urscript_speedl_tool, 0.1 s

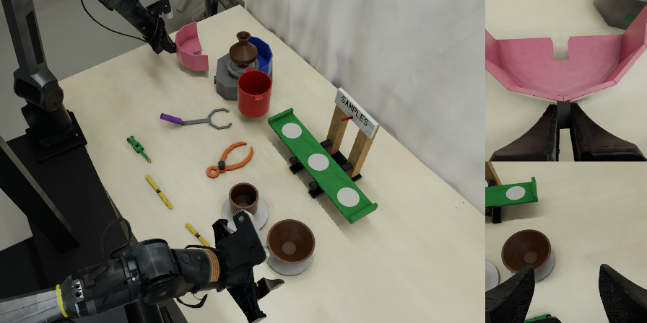R 44 655 242, 69 67 27, 36 0 -93, 55. L -207 798 962, 49 86 13, 27 0 -96, 10. Camera 870, 1 82 57, 100 -1 0

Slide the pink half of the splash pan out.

speedl(in_tool([0.000, 0.000, 0.000, 0.00, 0.00, 0.00]), a=5) # right
rq_move(111) # right
speedl(in_tool([-0.004, -0.004, -0.001, 0.00, 0.00, 0.00]), a=5) # left
rq_move(255) # left
